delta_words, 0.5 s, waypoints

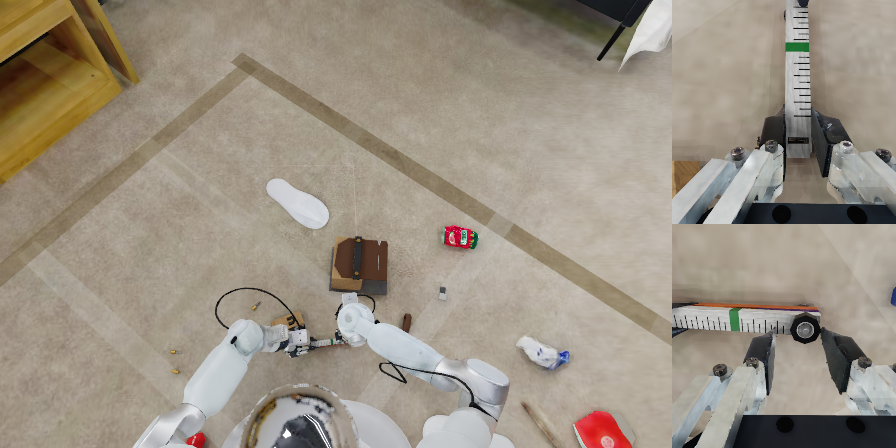R 67 1486 285, -2 100 2, 99 1 16, 34. L -37 1516 276, 67 74 8, 12 -1 -99, 18. Camera 1531, 2 90 43, 100 -2 0

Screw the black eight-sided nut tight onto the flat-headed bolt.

R right 7 up 2 away 3 ccw 18 tipright 1 close 34 L right 2 tipaway 0 close 3
